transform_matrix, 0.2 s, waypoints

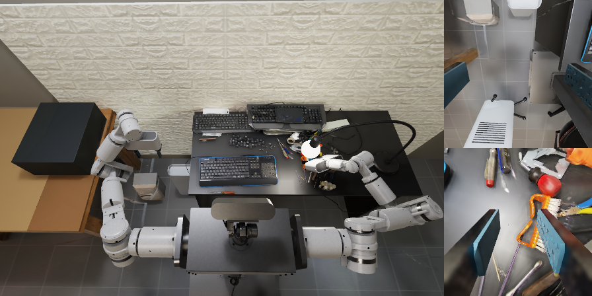R 477 -414 84, 49 28 -82, 38 -92 -9, 34. L 420 414 266, 0 1 -100, 0 -100 -1, 94. Camera -113 38 1283, 49 2 -87, 1 -100 -2
right matrix: 0.781 0.383 0.493 0.477 0.272 -0.920 0.283 -0.414 0.562 -0.086 -0.823 0.084; gripper: 0.034
left matrix: 1.000 -0.002 0.000 0.420 -0.002 -1.000 0.006 0.414 0.000 -0.006 -1.000 0.266; gripper: 0.094

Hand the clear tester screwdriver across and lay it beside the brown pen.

right matrix: 0.665 0.408 0.625 0.516 0.285 -0.913 0.292 -0.377 0.690 -0.016 -0.724 0.070
left matrix: 1.000 -0.001 0.000 0.420 -0.001 -1.000 0.006 0.414 0.000 -0.006 -1.000 0.266
